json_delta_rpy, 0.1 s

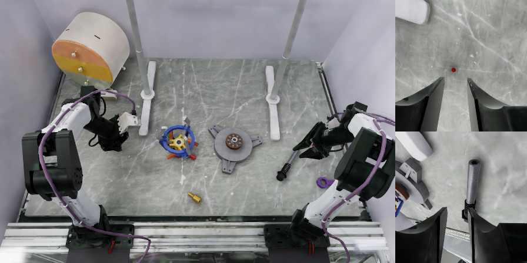R 275 -353 67, 25 43 -87, -55 -67 -49, 29. L 300 280 59, 11 -49 -87, -97 -26 2, 33. Camera -175 42 954, 51 -4 -86, -1 -100 4

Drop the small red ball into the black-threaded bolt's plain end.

{"right": {"grip": 0.33}, "left": {"grip": 0.38}}
